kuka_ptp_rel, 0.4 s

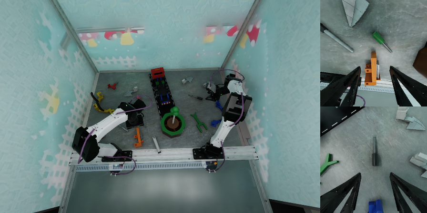R joints -21 118 92 -60 -34 -85, 411 -362 79, 24 50 -83, 90 -43 1, 61. L joints -38 78 58 -68 -1 -50, 179 169 95, 4 -1 -100, 21 -98 1, 61. Camera -148 6 953, 48 0 -88, -2 -100 -1

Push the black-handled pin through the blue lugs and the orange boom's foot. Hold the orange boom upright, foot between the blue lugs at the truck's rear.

R: PTP_REL {A1 0.06, A2 -0.04, A3 -0.40, A4 0.68, A5 0.14, A6 0.13}
R: GRIP(60.5)
L: PTP_REL {A1 0.10, A2 0.27, A3 0.29, A4 -0.07, A5 0.06, A6 0.11}
L: GRIP(60.3)
